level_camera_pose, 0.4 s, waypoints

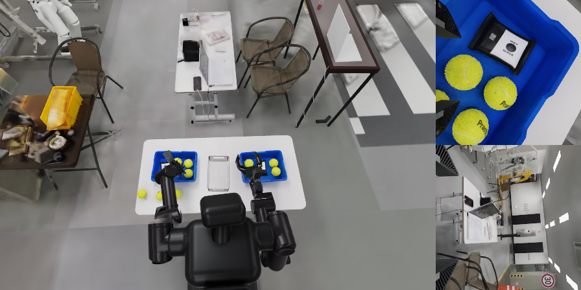R 167 1252 608, -20 3 98, 98 8 20, 104. L -301 1507 583, -18 94 28, 83 -1 56, 84. Camera 1602, 0 89 46, 100 0 0
R542813402480503598598508520104 L425877396482594528583499556084

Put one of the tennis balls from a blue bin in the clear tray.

L423891400481594528583500556083
